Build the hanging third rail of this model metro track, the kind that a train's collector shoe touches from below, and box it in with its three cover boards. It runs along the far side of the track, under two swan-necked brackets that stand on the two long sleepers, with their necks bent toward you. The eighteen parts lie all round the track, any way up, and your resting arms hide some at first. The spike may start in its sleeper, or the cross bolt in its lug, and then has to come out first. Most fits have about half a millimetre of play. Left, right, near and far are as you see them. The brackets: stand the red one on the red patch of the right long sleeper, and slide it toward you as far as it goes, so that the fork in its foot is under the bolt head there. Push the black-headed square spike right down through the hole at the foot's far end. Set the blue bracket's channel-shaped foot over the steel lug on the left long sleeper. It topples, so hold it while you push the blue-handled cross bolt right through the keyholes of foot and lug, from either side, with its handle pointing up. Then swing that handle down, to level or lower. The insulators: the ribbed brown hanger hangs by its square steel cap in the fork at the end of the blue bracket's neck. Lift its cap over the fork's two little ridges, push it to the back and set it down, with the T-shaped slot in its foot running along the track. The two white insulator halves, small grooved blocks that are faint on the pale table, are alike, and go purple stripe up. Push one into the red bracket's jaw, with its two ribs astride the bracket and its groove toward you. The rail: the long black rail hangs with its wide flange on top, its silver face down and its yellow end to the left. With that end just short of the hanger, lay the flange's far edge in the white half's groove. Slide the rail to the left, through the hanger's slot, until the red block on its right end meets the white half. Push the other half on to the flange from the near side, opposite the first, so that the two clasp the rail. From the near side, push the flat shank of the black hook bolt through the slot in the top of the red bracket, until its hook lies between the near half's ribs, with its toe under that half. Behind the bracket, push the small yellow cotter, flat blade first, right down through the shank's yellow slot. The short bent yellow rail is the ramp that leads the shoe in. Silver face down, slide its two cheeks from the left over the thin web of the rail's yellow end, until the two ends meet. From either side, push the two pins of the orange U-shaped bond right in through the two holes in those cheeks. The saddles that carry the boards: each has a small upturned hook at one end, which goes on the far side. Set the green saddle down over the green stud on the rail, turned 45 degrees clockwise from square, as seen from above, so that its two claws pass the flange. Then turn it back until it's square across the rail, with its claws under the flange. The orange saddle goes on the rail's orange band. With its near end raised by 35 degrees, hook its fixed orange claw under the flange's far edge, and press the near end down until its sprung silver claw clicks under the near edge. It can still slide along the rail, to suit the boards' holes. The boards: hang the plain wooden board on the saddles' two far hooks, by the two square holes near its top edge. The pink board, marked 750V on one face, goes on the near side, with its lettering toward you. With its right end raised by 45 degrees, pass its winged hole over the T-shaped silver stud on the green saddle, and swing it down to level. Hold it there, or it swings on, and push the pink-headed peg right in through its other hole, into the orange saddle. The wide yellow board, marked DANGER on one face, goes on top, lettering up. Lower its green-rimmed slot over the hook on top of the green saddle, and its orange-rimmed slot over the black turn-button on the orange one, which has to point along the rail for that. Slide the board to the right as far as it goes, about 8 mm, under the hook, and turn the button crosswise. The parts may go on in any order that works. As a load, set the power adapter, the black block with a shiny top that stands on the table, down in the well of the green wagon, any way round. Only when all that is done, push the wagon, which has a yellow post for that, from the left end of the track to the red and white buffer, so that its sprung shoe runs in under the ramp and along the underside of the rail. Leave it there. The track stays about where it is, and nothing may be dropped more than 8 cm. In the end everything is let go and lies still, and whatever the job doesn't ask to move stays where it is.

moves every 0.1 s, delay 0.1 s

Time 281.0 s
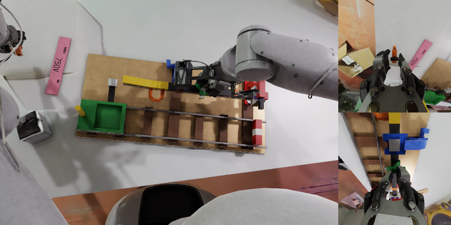C574 R544688319480598503506498600009e626607285 L409697351492595530597500526021e441595271

hold
hold
L501501499
hold
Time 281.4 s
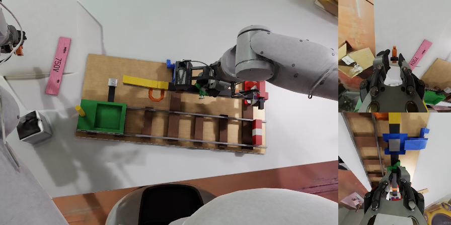C574 R544688319480598503506498600009e626607285 L409697351492595530597500526021e441594271

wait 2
R499500500500500500514 L501492500
R499500500500500500514 L502484501
R500498500500500500511 L512477507499502499490
R501495500 L522475511498503498490
R503492500501499500500 L538475518498505497490
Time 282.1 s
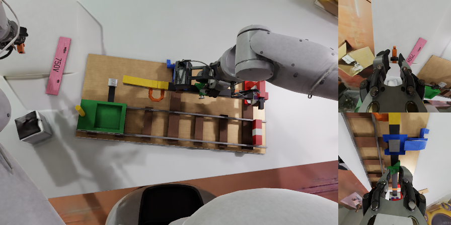C574 R544687319480598503506498600022e627606285 L414690353494596528597499524021e441589272

R505489501503499499500 L549475522498506497490
R507488501506498498500 L557477523498506496490
R508489501508497498500 L558479522497506495490
R510492501511495497500 L559482519497506496490
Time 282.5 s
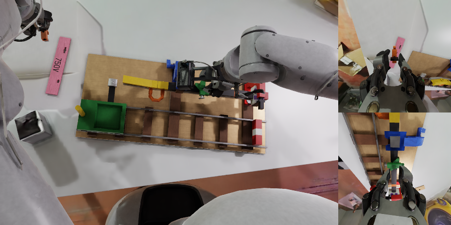C574 R546683320481598510503490599022e629604284 L436682360502597522599494516021e448584277

R512493501513495495500 L559483518498506496490
R514494500516493494500 L561485514497506495490
R516494501519492494500e512487498 L561487513498506495490
R518495500519492493500e512487497 L562490511498506495490
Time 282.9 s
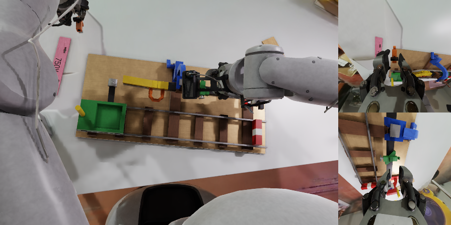C574 R550681321487595529494470595022e633602283 L458677365510598518599489509021e456583281

R519495501519491493500 L562492508498506495490
R519496500519492493500 L563495504498505494490
R519497500519492493500 L563497501497504494490
R518498500519492493500 L562498497497504494490
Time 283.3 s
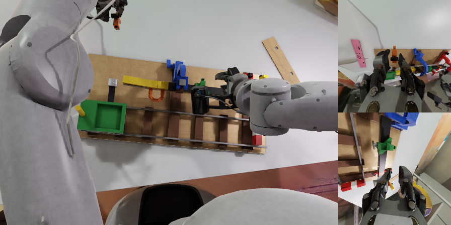C574 R558678322491581558476442578022e637598282 L487674366520597513598480501021e467585285

R519499500519492492500 L563499495498504493490e516506503
R518500501517492493500e502495500 L563500491498503493490e512505502
R517500502517493494500e500496500 L565501489498503492490
R516500505517494493500 L564502486498503492490
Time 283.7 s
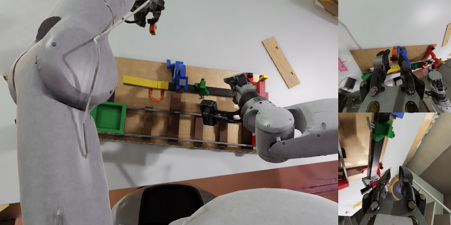C574 R564677324491565575464427559022e639597281 L510673363529595509596471498021e474586286

R513503503515493493500 L562503484498501492490
R508504504511495495500 L561504481497500492490
R505505504507497497500 L560504479497500492490
R501503505506498498500 L560505477497500492490
